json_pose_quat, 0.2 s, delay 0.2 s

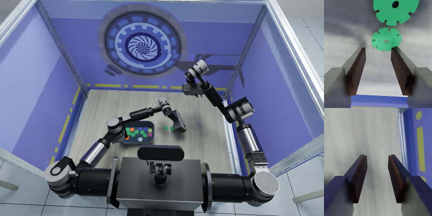R 593 -231 272, 27 -36 -89, -14 -93 33, 23. L 486 -154 23, 12 -44 -89, 96 27 0, 28. Camera -195 -14 1281, 56 2 -83, 4 -100 0
{"right": {"position": [0.593, -0.231, 0.272], "rotation": [0.178, 0.972, -0.044, 0.145], "gripper": 0.023}, "left": {"position": [0.486, -0.154, 0.023], "rotation": [0.189, 0.586, 0.775, -0.144], "gripper": 0.028}}

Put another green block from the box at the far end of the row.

{"right": {"position": [0.593, -0.231, 0.271], "gripper": 0.024}, "left": {"position": [0.486, -0.152, 0.047], "gripper": 0.044}}
